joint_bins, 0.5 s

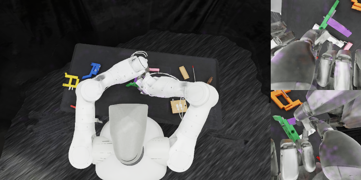R joints 120 -22 -50 106 131 -37 19, 470 -62 186, 74 49 -47, 49 9 86, 14, tips -41 -84 195, -41 -105 196, -24 -78 98, -3 -82 92, 18 -87 80. L joints 107 -1 -34 66 -75 41 1, 482 -41 189, -15 37 -92, 80 -51 -33, 30, tips -45 74 197, -45 113 197, -25 75 101, -5 78 96, 15 80 86. Camera 42 -27 1288, 30 1 -96, 2 -100 -1

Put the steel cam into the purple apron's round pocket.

128 128 128 128 128 128 128 0 128 128 128 128 128 128 128 128 128 128 128 128 128 128 128 126 128 129 130 130 126 123 57 129 131 127 129 124 127 128 128 128 128 128 128 128 128 128
